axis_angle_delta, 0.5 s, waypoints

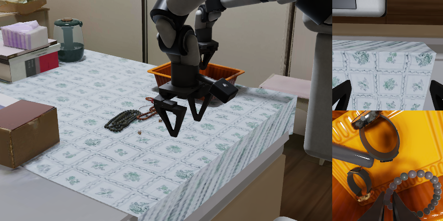R 551 -332 78, 0 -1 -100, 87 -49 0, 9. L 213 271 176, -2 -1 -100, -4 100 -1, 89. Camera -327 1080 616, 54 -74 -39, -81 -59 0

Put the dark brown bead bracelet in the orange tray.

right position: 0.0 0.1 -4.1; rotation: 0.34 -0.07 -0.94 1.1; gripper: 0.2
left position: 0.0 0.0 0.0; rotation: 0.09 0.93 0.35 0.1; gripper: 8.9
